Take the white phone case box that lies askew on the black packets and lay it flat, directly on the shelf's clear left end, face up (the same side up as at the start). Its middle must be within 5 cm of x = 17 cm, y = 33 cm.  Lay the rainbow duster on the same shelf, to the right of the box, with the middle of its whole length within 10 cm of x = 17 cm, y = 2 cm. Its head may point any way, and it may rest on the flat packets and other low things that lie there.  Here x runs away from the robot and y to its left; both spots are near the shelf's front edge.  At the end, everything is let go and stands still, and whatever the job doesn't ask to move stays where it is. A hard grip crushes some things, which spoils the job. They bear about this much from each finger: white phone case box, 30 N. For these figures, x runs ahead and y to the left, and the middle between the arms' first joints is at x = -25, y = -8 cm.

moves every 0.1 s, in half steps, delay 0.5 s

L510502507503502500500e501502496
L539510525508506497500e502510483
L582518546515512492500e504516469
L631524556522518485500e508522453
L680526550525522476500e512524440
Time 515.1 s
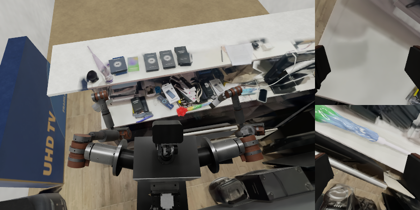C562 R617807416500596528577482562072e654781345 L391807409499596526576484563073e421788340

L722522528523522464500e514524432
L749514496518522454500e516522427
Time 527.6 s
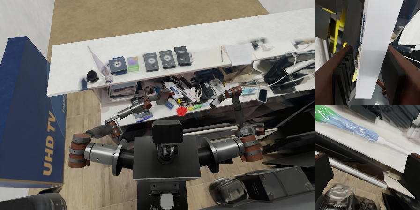C562 R617807416500596528577482562072e654781345 L533809438585537538524409534023e411778361

L500500500500500500494
L500500500500500500495
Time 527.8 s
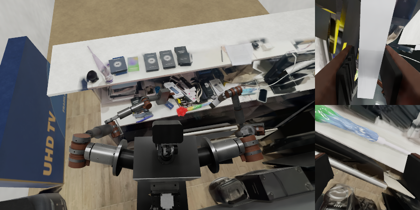C562 R617807416500596528577482562072e654781345 L533809438585537538524409534021e411778361

L500500500500500500507
hold
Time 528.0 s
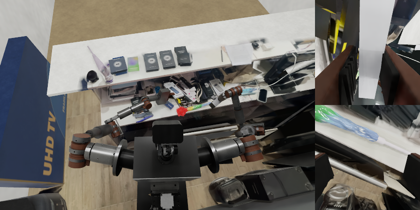C562 R617807416500596528577482562072e654781345 L533809438585537538524409534018e411778361

hold
hold
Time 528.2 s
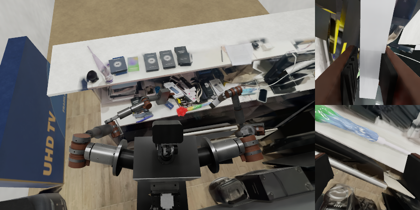C562 R617807416500596528577482562072e654781345 L533809438585537538524409534018e411778361

hold
L493496496501500501500e493504496
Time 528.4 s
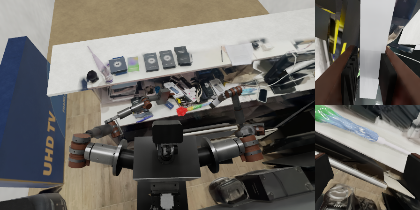C562 R617807416500596528577482562072e654781345 L533809438585537538524409534018e411778361

L474486484506504503500e470514488
L455476472512506505500e447522481
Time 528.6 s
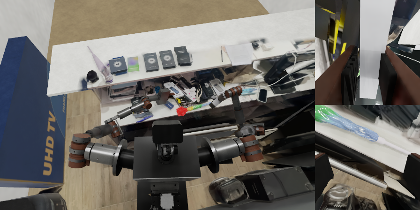C562 R617807416500596528577482562072e654781345 L533809438585537538524409534018e411778361

L443470467514506505500e435524476
L443472467514506505500e438520476
L459482476510504504500e458514483
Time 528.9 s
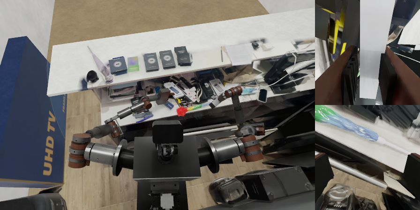C562 R617807416500596528577482562072e654781345 L531808437585537537525409533017e409778360

L484492491e483506492
hold
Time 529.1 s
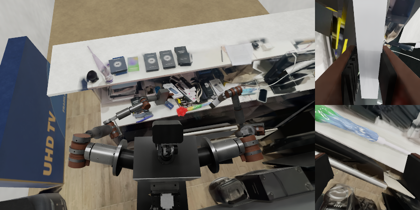C562 R617807416500596528577482562072e654781345 L528806435585537537527408530017e405780359

hold
hold
